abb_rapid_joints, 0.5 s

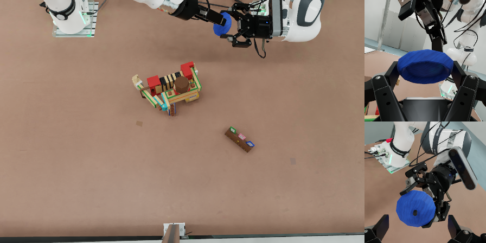R joints 65 9 -11 -101 54 134 -117, 335 138 424, -18 75 -64, 69 56 46, 88. L joints -38 -20 21 -163 -110 100 131, 324 165 389, 7 -98 17, -96 -1 30, 76. Camera 885 16 1050, -32 2 -95, 1 100 2
T_ROB_R: MoveAbsJ [65.0,9.2,-10.9,-101.0,53.8,134.2,-116.8], vmax, fine, tool0;
T_ROB_R: g_MoveTo 88.2;
T_ROB_L: MoveAbsJ [-37.7,-20.5,20.8,-162.5,-110.5,100.3,130.9], vmax, fine, tool0;
T_ROB_L: g_MoveTo 76.3;

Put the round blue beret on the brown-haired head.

T_ROB_L: MoveAbsJ [-37.8,-20.4,21.3,-162.0,-110.1,98.9,131.3], vmax, fine, tool0;
T_ROB_L: g_MoveTo 35.9;
